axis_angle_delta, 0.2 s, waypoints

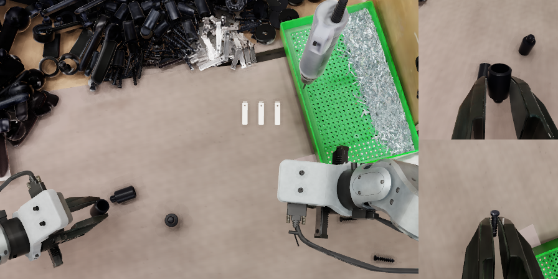R 247 -57 80, 3 56 -83, 100 -6 0, 4. L 212 214 70, 40 -73 -55, -88 -48 0, 19. Camera 142 8 852, 22 7 -97, 6 -100 -6

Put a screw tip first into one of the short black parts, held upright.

right position: 0.8 1.1 1.9; rotation: 0.84 -0.19 -0.51 12.7; gripper: 0.0
left position: 1.6 -3.9 0.3; rotation: -0.90 -0.43 0.07 6.6; gripper: 0.0
